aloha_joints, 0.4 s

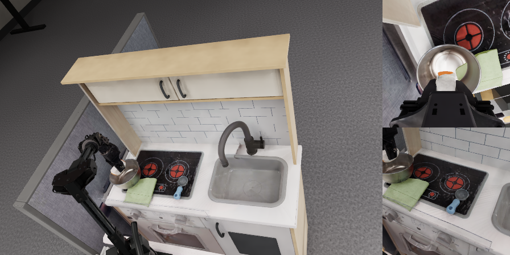R joints 34 14 11 2 64 51, 275 196 158, -2 1 -100, -31 -95 0, 26. Camera -185 -508 952, 57 42 -70, 28 -91 -31
[0.600, 0.250, 0.188, 0.039, 1.119, 0.886, 0.51]

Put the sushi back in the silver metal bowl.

[0.601, 0.287, 0.215, 0.040, 1.048, 0.886, 0.00]
